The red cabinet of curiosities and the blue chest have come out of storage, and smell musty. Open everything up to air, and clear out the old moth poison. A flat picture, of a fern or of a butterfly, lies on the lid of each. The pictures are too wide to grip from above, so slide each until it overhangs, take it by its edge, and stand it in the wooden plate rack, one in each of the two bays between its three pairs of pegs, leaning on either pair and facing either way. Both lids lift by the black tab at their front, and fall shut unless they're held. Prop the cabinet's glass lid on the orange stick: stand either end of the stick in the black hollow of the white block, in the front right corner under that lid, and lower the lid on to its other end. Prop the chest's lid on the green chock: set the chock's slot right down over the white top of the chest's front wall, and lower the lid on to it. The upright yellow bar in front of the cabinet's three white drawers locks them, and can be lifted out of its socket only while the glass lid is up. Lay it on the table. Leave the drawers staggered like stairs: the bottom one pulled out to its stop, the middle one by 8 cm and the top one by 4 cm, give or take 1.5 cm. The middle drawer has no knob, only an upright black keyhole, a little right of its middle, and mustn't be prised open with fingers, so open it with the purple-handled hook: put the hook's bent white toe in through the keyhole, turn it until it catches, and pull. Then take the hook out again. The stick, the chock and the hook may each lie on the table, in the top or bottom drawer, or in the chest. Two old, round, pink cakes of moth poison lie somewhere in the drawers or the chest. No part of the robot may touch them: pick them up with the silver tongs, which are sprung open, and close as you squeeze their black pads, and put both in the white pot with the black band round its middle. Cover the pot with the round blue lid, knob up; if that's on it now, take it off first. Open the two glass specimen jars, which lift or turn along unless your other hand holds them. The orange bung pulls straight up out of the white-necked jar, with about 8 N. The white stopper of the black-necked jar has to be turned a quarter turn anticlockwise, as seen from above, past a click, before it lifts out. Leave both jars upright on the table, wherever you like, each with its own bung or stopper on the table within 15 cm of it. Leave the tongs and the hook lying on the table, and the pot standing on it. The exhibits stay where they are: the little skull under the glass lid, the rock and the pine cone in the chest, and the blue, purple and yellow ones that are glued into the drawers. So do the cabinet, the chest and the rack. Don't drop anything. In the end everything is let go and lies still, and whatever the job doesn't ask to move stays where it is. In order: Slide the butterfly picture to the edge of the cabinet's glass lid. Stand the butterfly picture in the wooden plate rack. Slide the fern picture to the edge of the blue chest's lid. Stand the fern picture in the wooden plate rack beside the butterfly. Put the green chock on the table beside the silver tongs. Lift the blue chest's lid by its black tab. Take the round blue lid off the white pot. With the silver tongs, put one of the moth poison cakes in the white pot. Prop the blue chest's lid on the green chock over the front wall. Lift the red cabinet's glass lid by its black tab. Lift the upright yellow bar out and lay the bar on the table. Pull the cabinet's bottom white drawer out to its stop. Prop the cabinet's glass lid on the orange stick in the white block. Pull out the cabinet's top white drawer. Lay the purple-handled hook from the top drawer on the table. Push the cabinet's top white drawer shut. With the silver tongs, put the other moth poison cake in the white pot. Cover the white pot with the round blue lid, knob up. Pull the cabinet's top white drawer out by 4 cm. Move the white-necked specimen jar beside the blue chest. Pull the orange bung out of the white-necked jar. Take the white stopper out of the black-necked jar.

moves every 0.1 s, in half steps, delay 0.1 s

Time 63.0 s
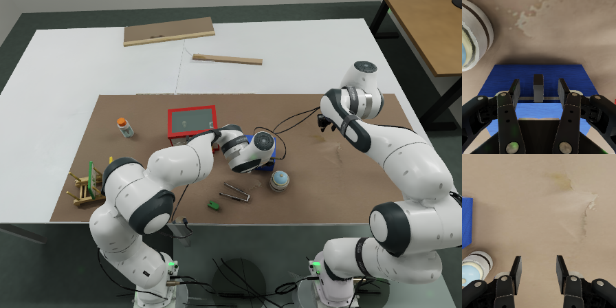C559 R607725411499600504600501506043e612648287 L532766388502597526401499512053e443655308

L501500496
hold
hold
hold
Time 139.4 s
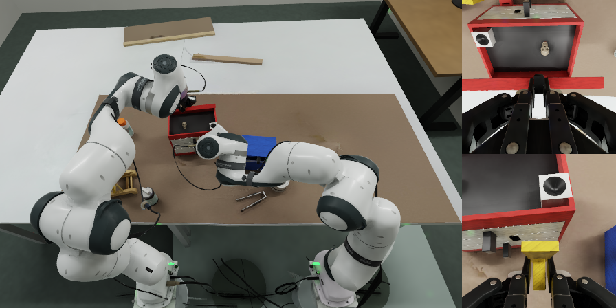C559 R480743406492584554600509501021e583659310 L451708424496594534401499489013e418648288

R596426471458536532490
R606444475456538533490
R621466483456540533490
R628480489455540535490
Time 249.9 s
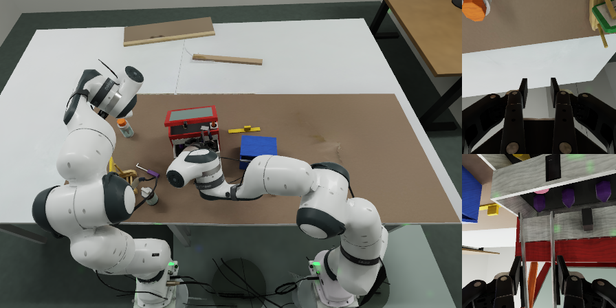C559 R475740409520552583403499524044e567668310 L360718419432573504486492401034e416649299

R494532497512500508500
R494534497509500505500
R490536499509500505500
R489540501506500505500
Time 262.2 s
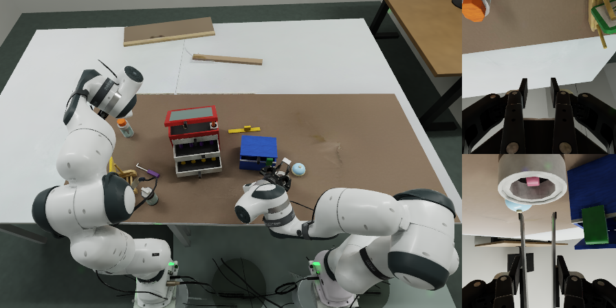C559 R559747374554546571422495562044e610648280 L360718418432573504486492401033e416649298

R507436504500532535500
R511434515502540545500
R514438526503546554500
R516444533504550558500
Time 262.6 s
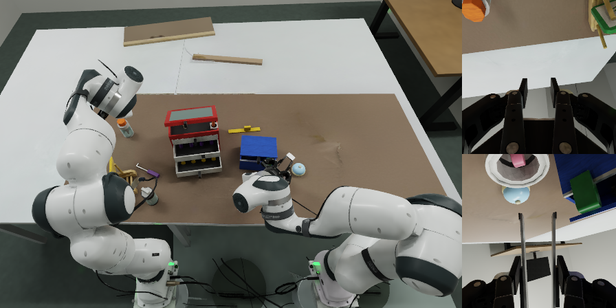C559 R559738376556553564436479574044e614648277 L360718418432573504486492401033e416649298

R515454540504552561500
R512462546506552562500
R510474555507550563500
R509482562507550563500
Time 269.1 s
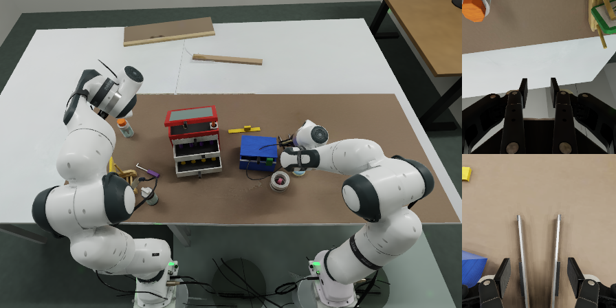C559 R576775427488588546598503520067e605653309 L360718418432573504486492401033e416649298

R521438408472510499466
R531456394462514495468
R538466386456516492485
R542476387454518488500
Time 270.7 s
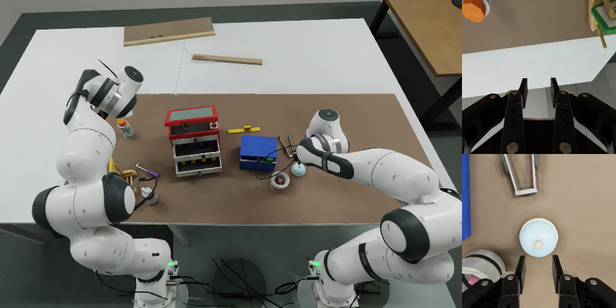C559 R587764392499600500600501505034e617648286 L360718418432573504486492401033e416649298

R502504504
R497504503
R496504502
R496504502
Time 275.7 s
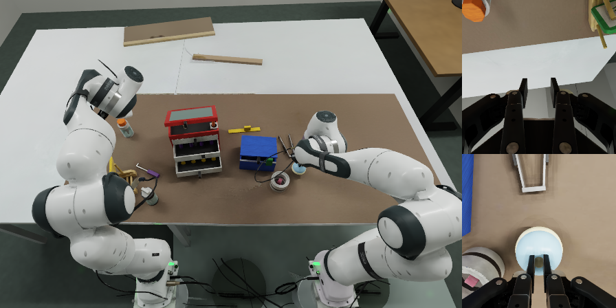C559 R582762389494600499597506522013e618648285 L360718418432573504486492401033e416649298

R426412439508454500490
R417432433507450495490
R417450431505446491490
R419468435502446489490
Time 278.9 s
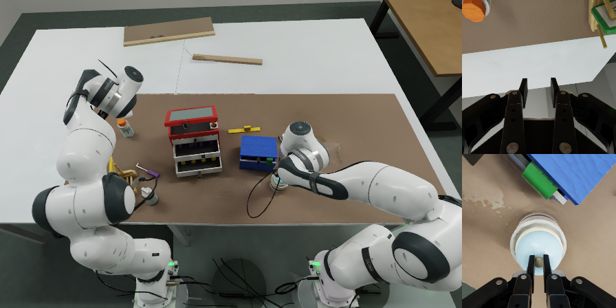C559 R560761374500600500579500561012e619648279 L360718418432573504486492401033e416649298

R500506503
R501502501
hold
hold
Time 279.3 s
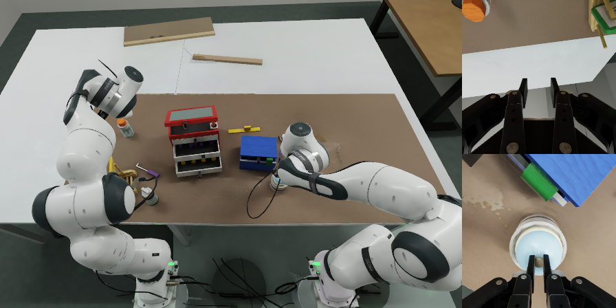C559 R560761374500600501579500561013e619648280 L360718418432573504486492401033e416649298

R500504500
R500508500
R500508500499500499521
R500506500499500499521
R500506500499500499521
R500506500499500499511
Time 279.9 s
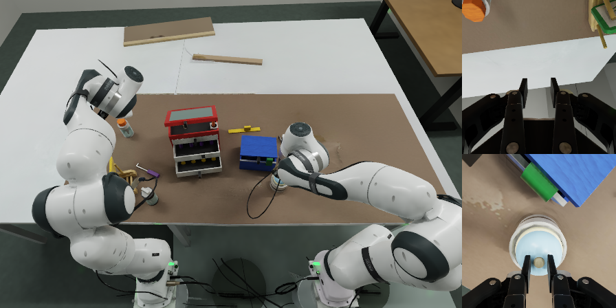C559 R560762374500600500579500561033e619648280 L360718418432573504486492401033e416649298

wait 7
R500476500
R501452499
R490428502500502500500
R479408502500504500500
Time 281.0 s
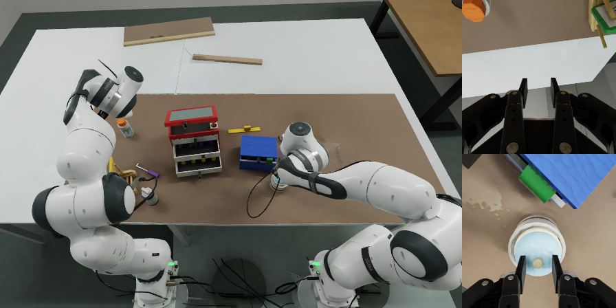C559 R560760375500600501579500561033e618648280 L360718418432573504486492401033e416649298

R444412514506510503518
R412424526512516505518
R388438531516520506517
R374448537517522508500
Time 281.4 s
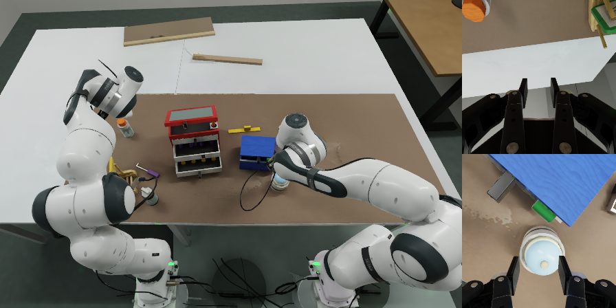C559 R550749379498600507582497557051e616648280 L360718418432573504486492401033e416649298

R361456547519522509500
R355460553522522509500
R353466556525522509500
R349468557525522509500
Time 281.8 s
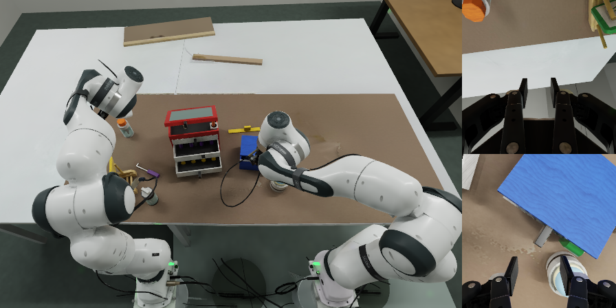C559 R530743385494598518588496547051e609648286 L360718418432573504486492401033e416649298

R344472556525524509500
R341474556523524510500
R337480555525524512500
R336484556525524512500
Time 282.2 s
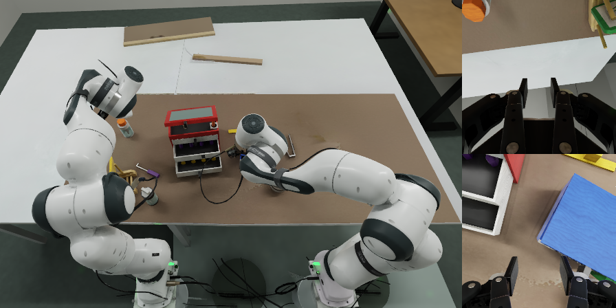C559 R508741392492595530593496536051e599650295 L360718418432573504486492401033e416649298

R334490555525524512500
R333492557525524512500
R334492558526524510500
R336492559527524509500
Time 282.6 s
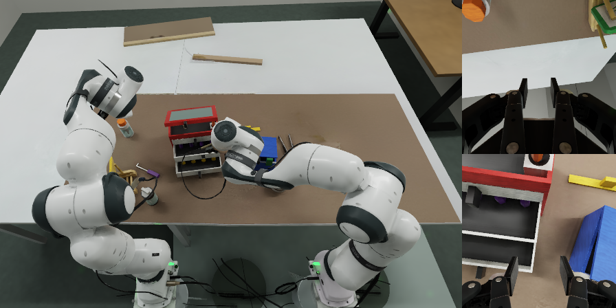C559 R486742399491590542597498525051e587656305 L360718418432573504486492401033e416649298

R351494557527522509500
R368496553526520507500
R403502547520514505500
R433506542516510503500
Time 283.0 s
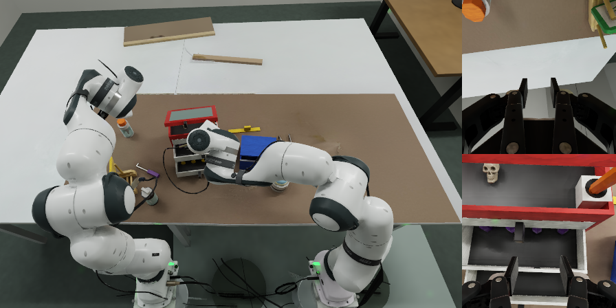C559 R466745405490585552599501517051e575664314 L360718418432573504486492401033e416649298

R458508538513506501500
R470508533513504501500
R476508530510502501500
R476508527510500501500
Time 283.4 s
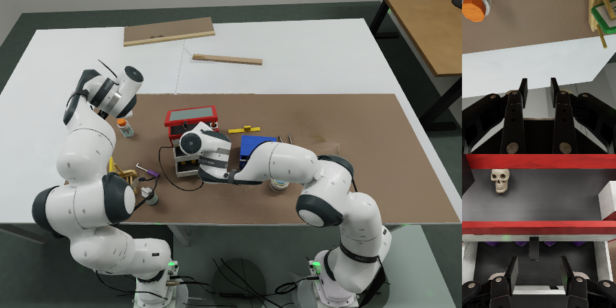C559 R462751410491584554599501514051e569670318 L360718418432573504486492401033e416649298

R483512525507500501500
R488514522506500500500
R489504515506500500500
R488490511507500501500
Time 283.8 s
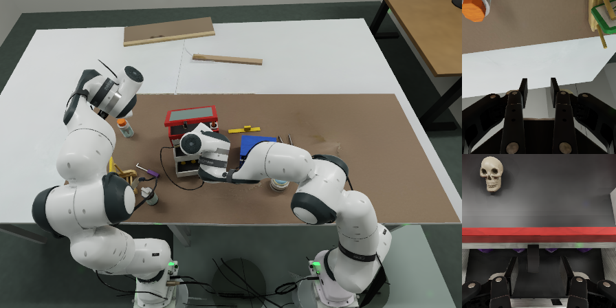C559 R462757413492584554599500514051e567673320 L360718418432573504486492401033e416649298

R486478506507500501500
R488472505509500502500
R489472503508500500500
R489472503508498500500
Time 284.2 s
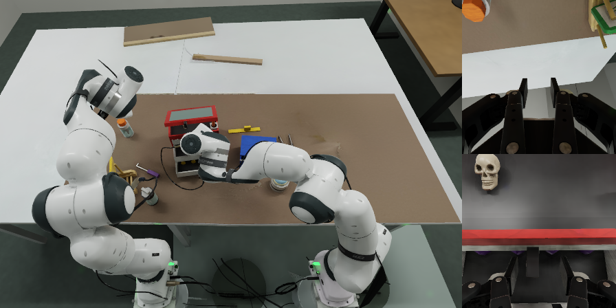C559 R462757414492584554599501514051e567673320 L360718418432573504486492401033e416649298

R492476500507500501500
R496484499
R500492497
R504496498
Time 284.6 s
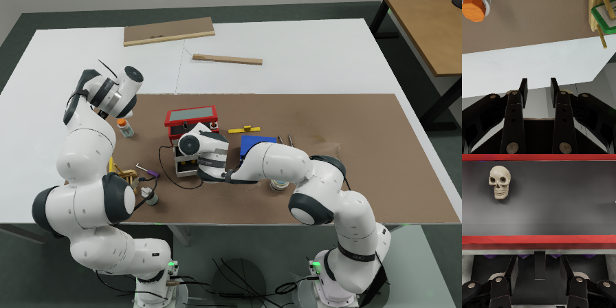C559 R460754414491582557599501514051e566673319 L360718418432573504486492401033e416649298

R506496500
R506496500
R504498498
R503498497
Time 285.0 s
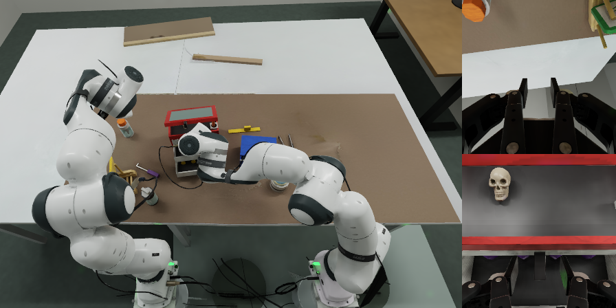C559 R460754414491582557599501514051e566673319 L360718418432573504486492401033e416649298

R503498497
R504500496
R504502496
R504502496
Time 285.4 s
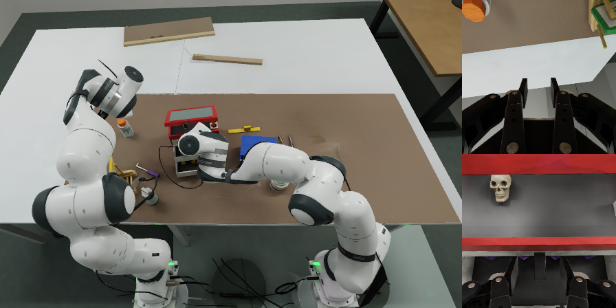C559 R460754414491582557599501514051e566673319 L360718418432573504486492401033e416649298

R504502496
R504502496499500499460
R503502497499500499460
R503502497499500499460
R501502499499500499467
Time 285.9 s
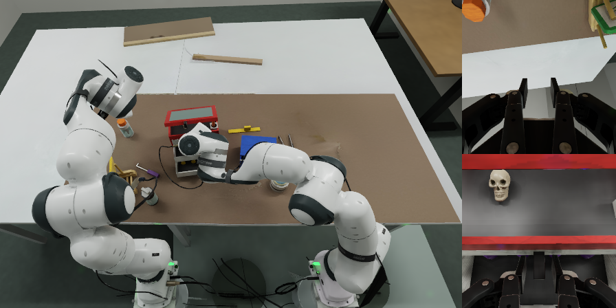C559 R461754414492582557599501514015e566673319 L360718418432573504486492401033e416649298

R501500499499500499483
R501500499499500499486
R501500499499500499486
R501500499499500499486
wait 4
R506500484
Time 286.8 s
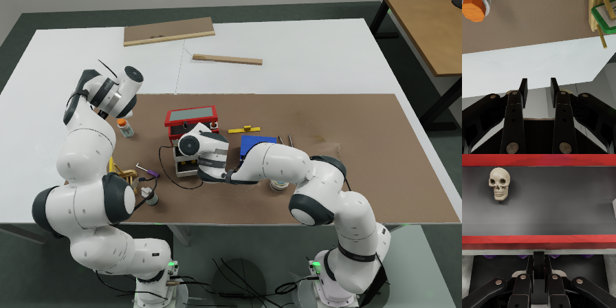C559 R461754414492582557599500514013e566673319 L360718418432573504486492401033e416649298

R513498471
R516498458
R519498450501500501490
R513500450
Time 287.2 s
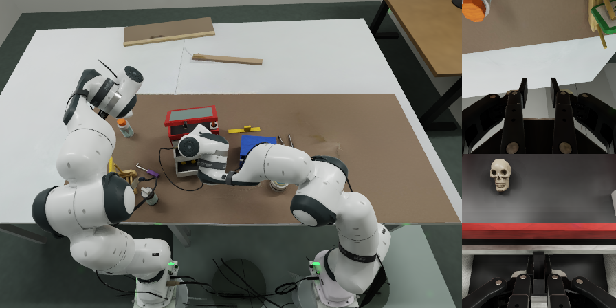C559 R461754408492583556599500514013e568671317 L360718418432573504486492401033e416649298

R508500453
R506500470
R503500484
R501500496
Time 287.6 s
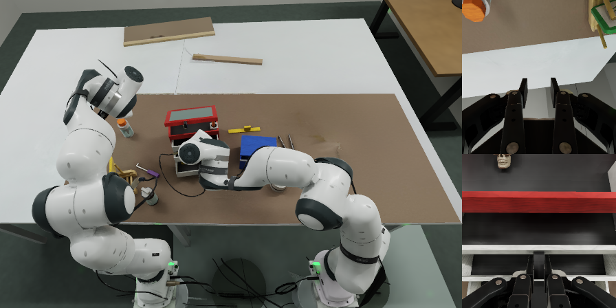C559 R462754404492583556599500514013e569669315 L360718418432573504486492401033e416649298

hold
hold
R499500504
R499500504
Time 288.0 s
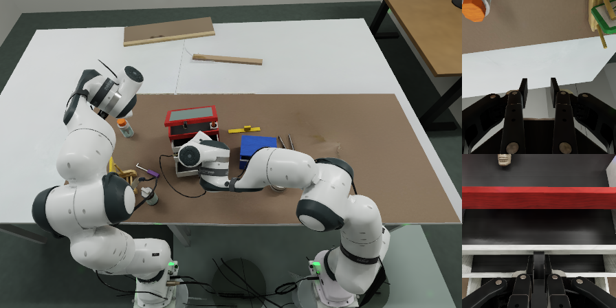C559 R462754403492582557599500514013e569668314 L360718418432573504486492401033e416649298

R499500504
hold
hold
hold
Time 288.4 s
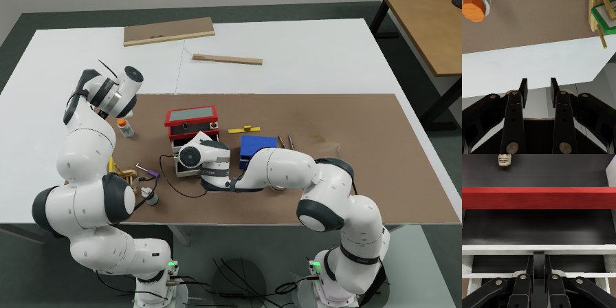C559 R462754403492581557599500514013e569668314 L360718418432573504486492401033e416649298

hold
hold
hold
R500500503499500499522 L504522504504508504540
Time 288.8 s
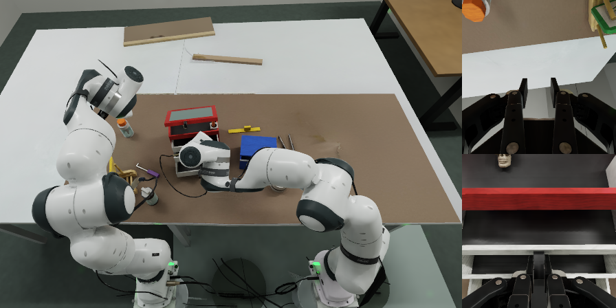C559 R462754403491581557599501514013e569668314 L360718418432573504486492401033e416649298

R500500503499500499522 L507544507509518505540
R500500503499500499522 L512576516512530511540
R499500499499500499512 L514596521515538513537
R494500495 L514610532516544518525
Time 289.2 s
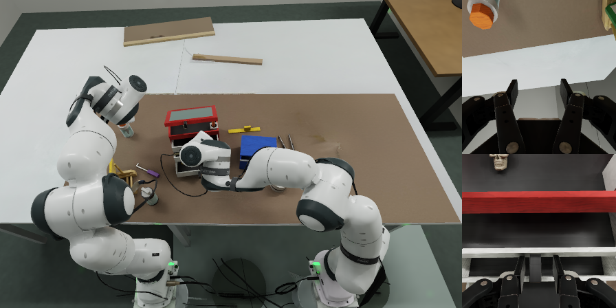C559 R463754404492581558599500513035e569668314 L361727423430569517474496404071e416649298

R493500493 L516618542516546518513
R501478484 L517620553519550517500
R506456476497498497500 L517626564519552517500
R527432470493496496500 L518628570518552516500
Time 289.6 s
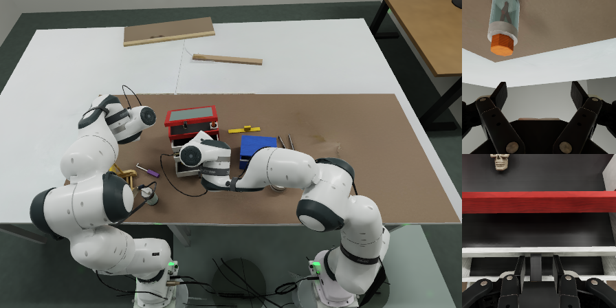C559 R462753404491581558599501514035e570667313 L365744429431558543448502414084e415650301

R548418465491496495500 L519630571516552515500
R583418470485492492500 L517614561511544512500
R616426476482488490500 L514596550508538510500
R639432483478486488500 L506562541505528507500
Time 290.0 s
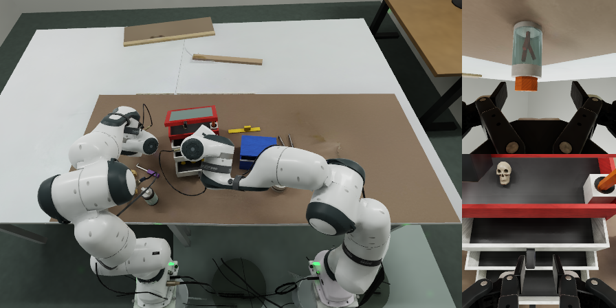C559 R471739402491585553599500516035e579660309 L369764435441549565426501433084e413653311

R648436488478484488500 L500534533504520504500
R650438490475484488500 L496516526503512503500
R648440488475484488500 L493508520500508503500
R644440490474484490500 L491504519
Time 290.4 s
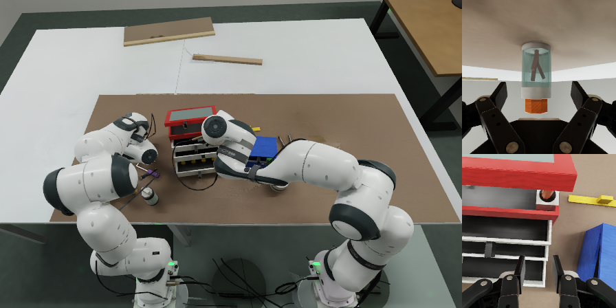C559 R490729403492590543598498522035e589654304 L370768436445547569422499438084e413655315

R641438493475484491500 L491502519
R640438497474482493500 L491500519
R639436502474484493500 L491500519
R638436503474484493500 L491500519
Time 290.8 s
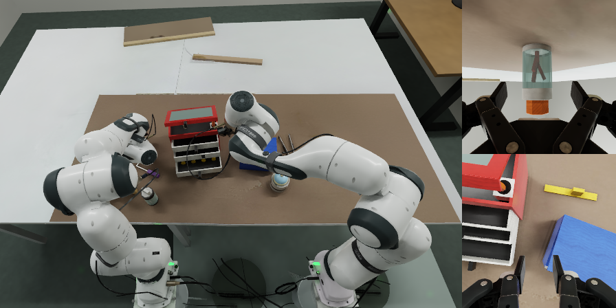C559 R510719404494595531596497528035e599651298 L370768436445547569421499439084e413655316

R635434506474484493500 L492500517
R629430509473482494500 L495500514
R628428513473482494500 L499502510
R623430517474484496500 L500502506
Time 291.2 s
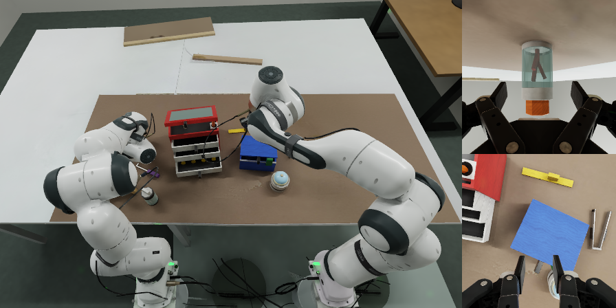C559 R532710406496598518594497535035e604649295 L369768439445547569421499439084e412656317

R617432520474484496500
R614438514477488495500
R611444509479490497500
R573462506487494499500 L500496497
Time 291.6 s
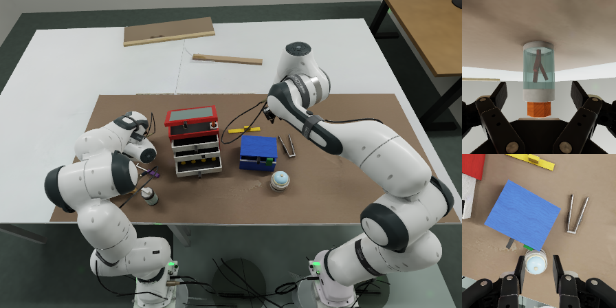C559 R552701407499600507592499540035e607649295 L369769439446547569421499439084e412656318

R536478508492496500500 L500496497
R509490505496496502500 L500496497
R497496503 L500496497
R496496504 L500496497
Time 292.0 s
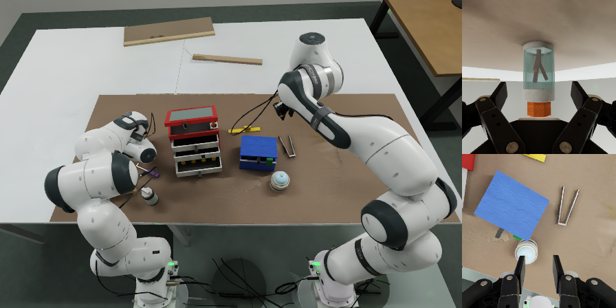C559 R557698407499600505591499541035e608649296 L369769439446547569421499439084e412656318

R496496504 L500498497
R497496506 L500496497
R498498509 L500496497
R500500508 L500498497
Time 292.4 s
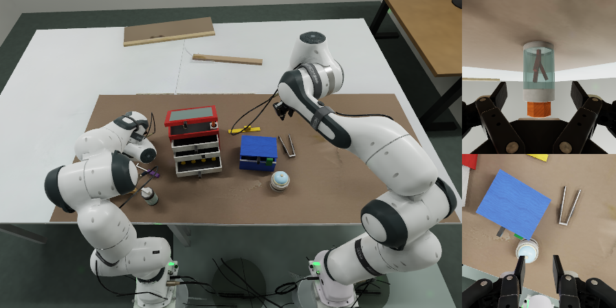C559 R556698407498600504591500542035e607649296 L369769439446547569421499439084e412656318

R499502507 L500498497
R499502504 L500498497
L500498497
L500498497
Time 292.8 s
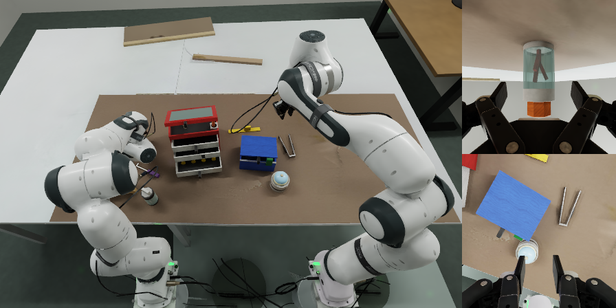C559 R556698408498600503591501542035e607649297 L369768439446547569421499439084e412656317

hold
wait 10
L494508513
L486518528501502499500
L478526539
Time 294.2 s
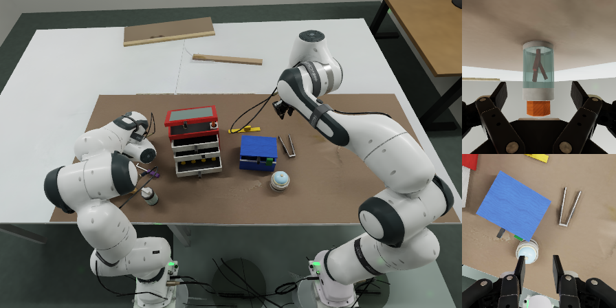C559 R556698408498600503591501542035e607649298 L369768439446547570421499439084e412656318

L473534551
L472540558
L473544562
L475542561
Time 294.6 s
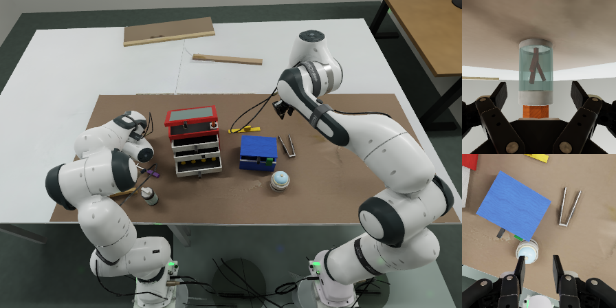C559 R556698408498600503591501542035e607649297 L365770443446546570421500439084e411658321

L476540556
L481534548
L485530540
L490524532
